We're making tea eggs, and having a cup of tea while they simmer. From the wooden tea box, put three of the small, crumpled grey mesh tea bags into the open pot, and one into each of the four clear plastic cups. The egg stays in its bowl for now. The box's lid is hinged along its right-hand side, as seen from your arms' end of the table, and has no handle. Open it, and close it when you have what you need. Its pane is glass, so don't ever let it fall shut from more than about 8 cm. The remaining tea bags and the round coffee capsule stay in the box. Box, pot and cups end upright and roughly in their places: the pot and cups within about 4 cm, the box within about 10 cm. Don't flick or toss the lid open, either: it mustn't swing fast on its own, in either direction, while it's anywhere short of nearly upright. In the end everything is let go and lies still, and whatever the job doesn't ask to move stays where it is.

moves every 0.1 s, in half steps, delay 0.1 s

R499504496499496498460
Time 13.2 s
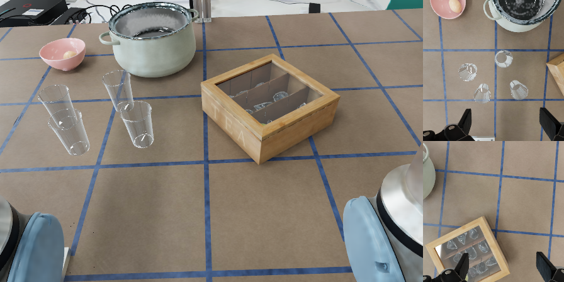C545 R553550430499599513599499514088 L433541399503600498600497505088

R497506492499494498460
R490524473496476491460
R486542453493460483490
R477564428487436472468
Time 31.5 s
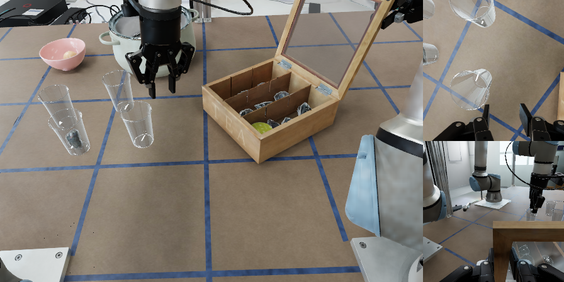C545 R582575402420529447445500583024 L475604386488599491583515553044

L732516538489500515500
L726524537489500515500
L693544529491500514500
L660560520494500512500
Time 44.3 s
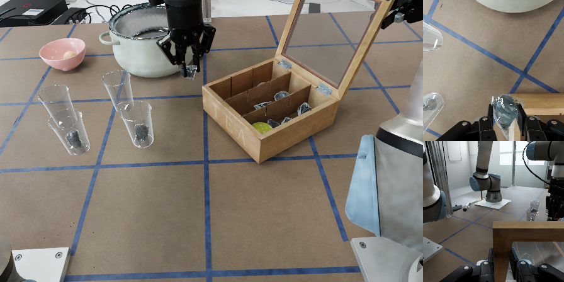C545 R582575402420529447445500583024 L481607409501600499584500554033

L262488464
L262488464
L262488464
L261490463501500502490
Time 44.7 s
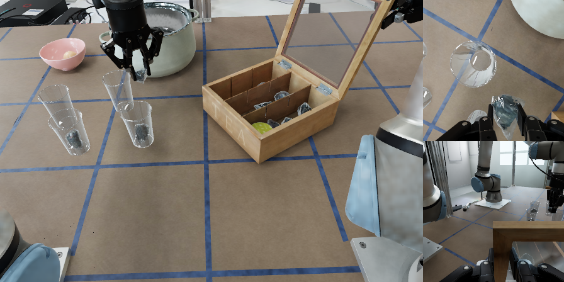C545 R582575402420529447445500583024 L453606405501600499584500554033

L261490463
L274490463
L286490467
L328490474
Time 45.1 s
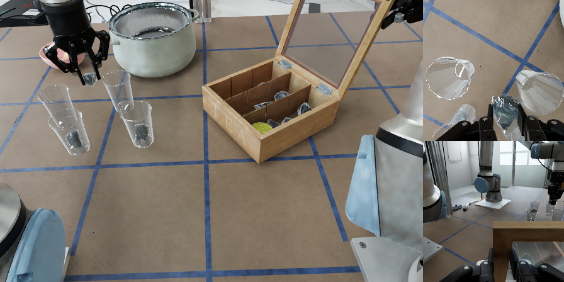C545 R582575402420529447445500583024 L425605401501600499584500554033

L366492478
L413494486
L449496490
L473496493
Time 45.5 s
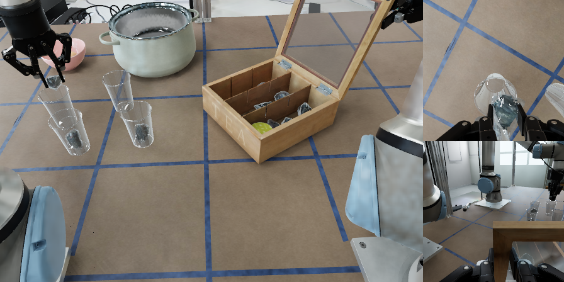C545 R582575402420529447445500583024 L407604398500600499584500554033

L485496496
L493496497
L496496498
L497496500
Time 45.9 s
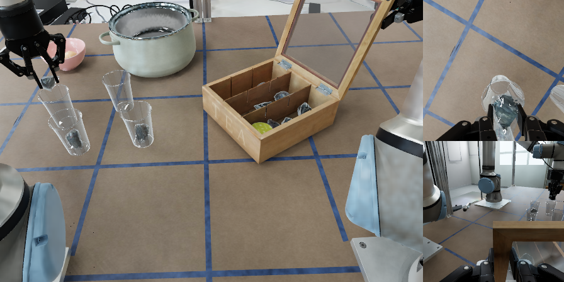C545 R582575402420529447445500583024 L405604398500600499584500554033

L497496500
L497496500
L497496500
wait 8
L503508500
L504514502
L504528502
L504544502
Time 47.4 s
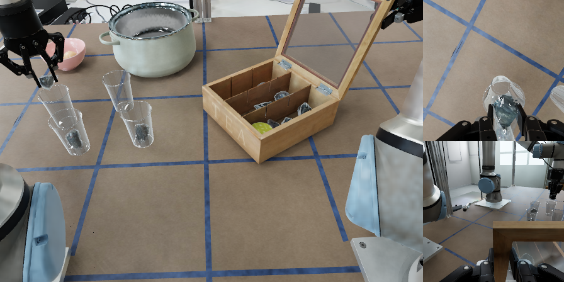C545 R582575402420529447445500583024 L405604398500600500584500554033

L504542499
L504536499
L503526498500500500516
L503518498500500500516
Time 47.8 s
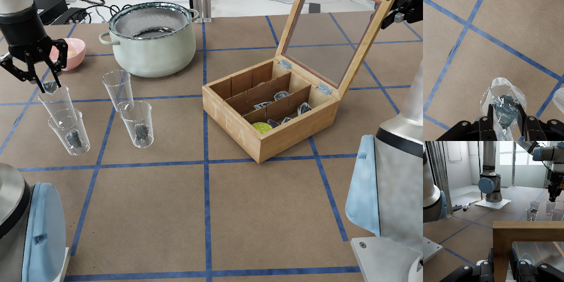C545 R582575402420529447445500583024 L405608398500600500584500554033

L503512498500500500516
L502508499500500500516
L502502499500500500515
L502496499
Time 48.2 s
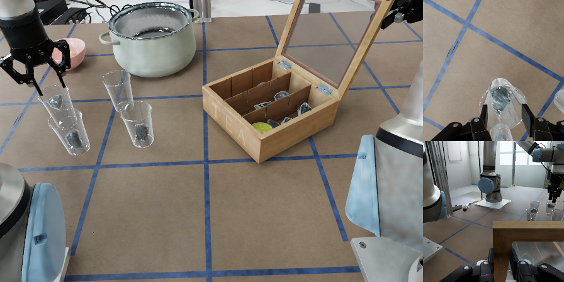C545 R582575402420529447445500583024 L405609398500600500584500554049

L509476499
L514458499
L550458508
L585464515500500497500
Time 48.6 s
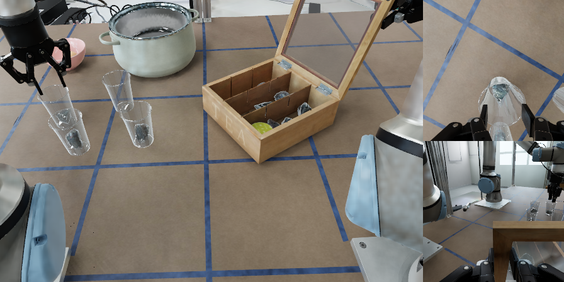C545 R582575402420529447445500583024 L406608398500600500584500554049

L634478525502500496500
L674488530504500495500
L705496535503500493500
L723500536504500492500
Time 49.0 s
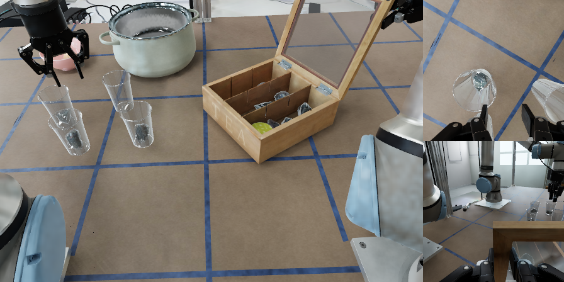C545 R582575402420529447445500583024 L420605401501600501584499554049

L733502539504500492495
L738502540504500492495
L740504539504500492495
L741504541503500493490
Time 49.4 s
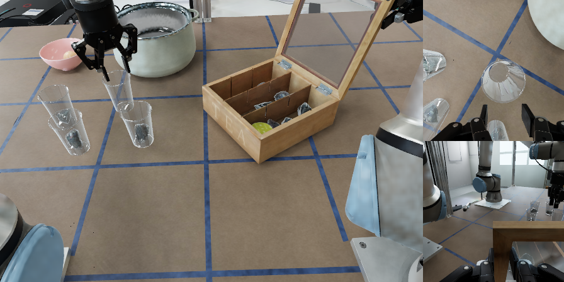C545 R582575402420529447445500583024 L447605406504600502584495554047

L742504538503500493500
L743504539503500493500
L742504538504500492500
L742504538504500492504
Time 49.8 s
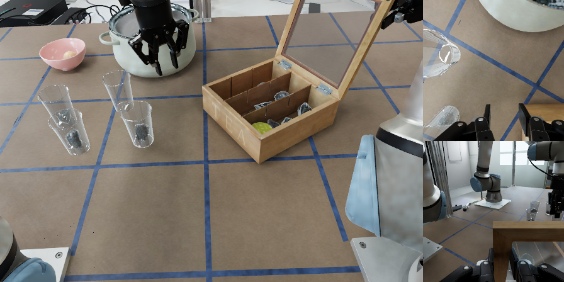C545 R582575402420529447445500583024 L475605411507600504584492554040

L742510538504500492505
L742518538503500493505
L731536536503500493506
L718554533503500493500
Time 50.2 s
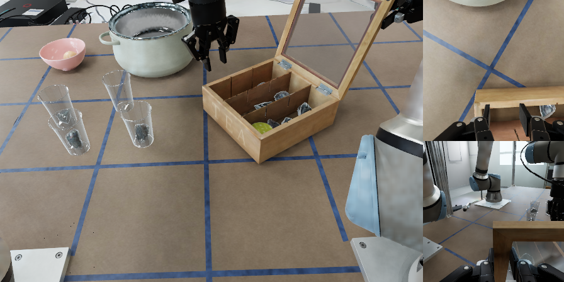C545 R582575402420529447445500583024 L504607416510599506584489554043

L675564527
L636568521
L588556513
L553542509
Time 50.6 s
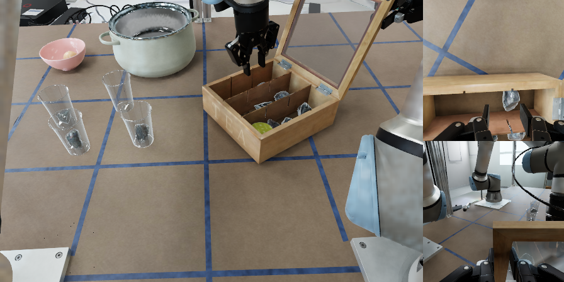C545 R582575402420529447445500583024 L526614419512599507583486553044

L528526505
L514514502
L507506500
L503502500
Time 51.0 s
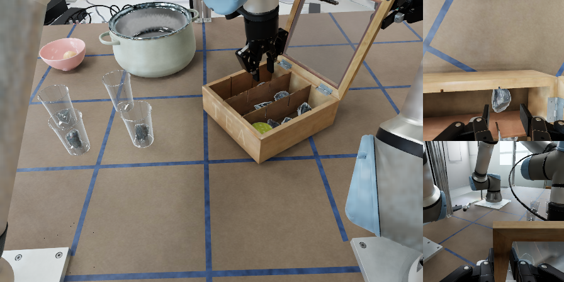C545 R582575402420529447445500583024 L531618420512599507583486553044

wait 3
L503504500
L504508499
L504526499
L507542500
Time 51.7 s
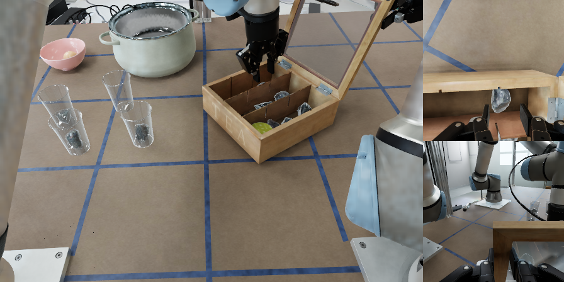C545 R582575402420529447445500583024 L531618420512599507583486553044

L507558500
L506572498
L504566499
L504556499
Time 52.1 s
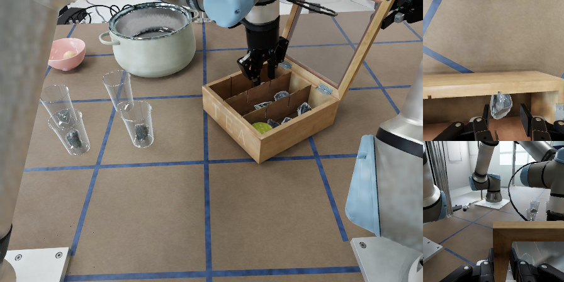C545 R582575402420529447445500583024 L532624420512599507583486553044

L502538499500500500460
L502524499500500500460
L500514497500500500460
L500508497
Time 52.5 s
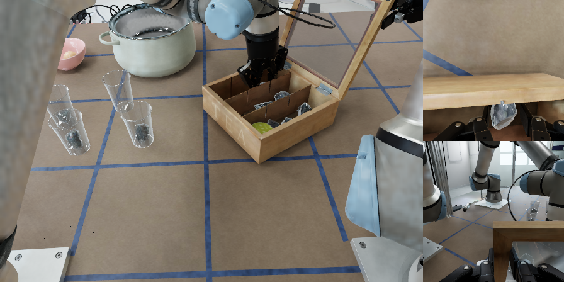C545 R582575402420529447445500583024 L532629421513599507583486553039

L500504497500500500467
L500504497498500501476
L498482497498500501476
L498462497498500501476
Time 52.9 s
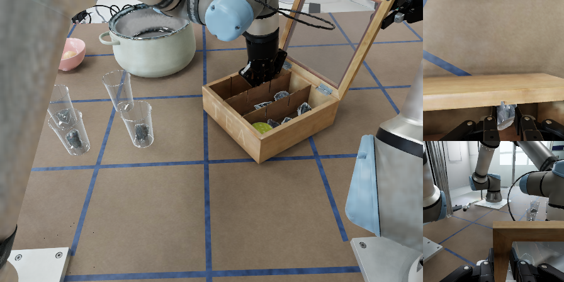C545 R582575402420529447445500583024 L532630420513599507583486553024

L494414495
L492368496
L483354497
L475356496
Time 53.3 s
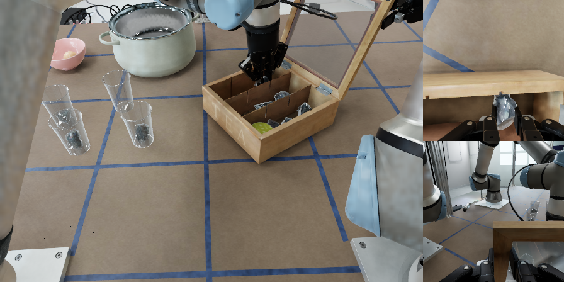C545 R582575402420529447445500583024 L532622420512599506583487553024

L437390494
L404424493500500503490
L354452489498500504490
L317472486495500506490
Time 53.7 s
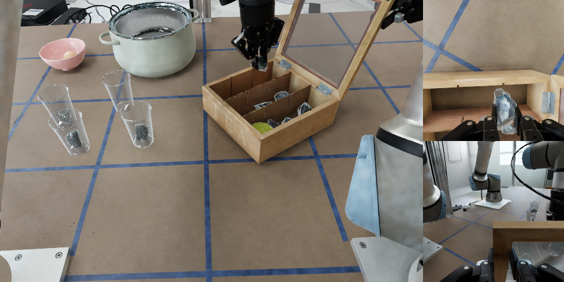C545 R582575402420529447445500583024 L525609419512599506583487553024

L289482484496500508490
L272486482494500509490
L264488480495500511490
L261490480495500511490
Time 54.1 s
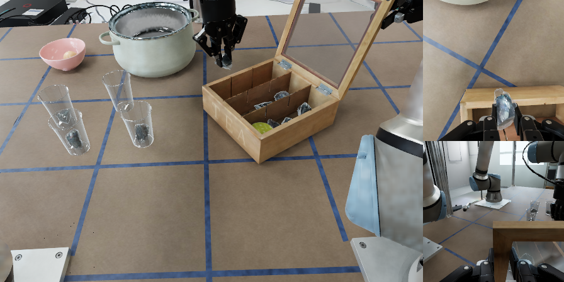C545 R582575402420529447445500583024 L502606418509600504584490554024

L258490479495500511490
L257492478494500509490
L260492478494500509490
L262492477496500508490
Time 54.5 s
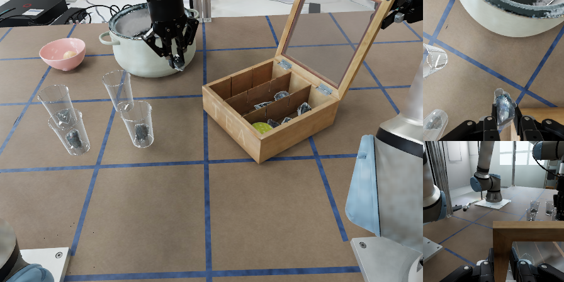C545 R582575402420529447445500583024 L473605416505600502584495554024

L288492480496500508490
L312492482497500507490
L363494485496500505490
L406496489
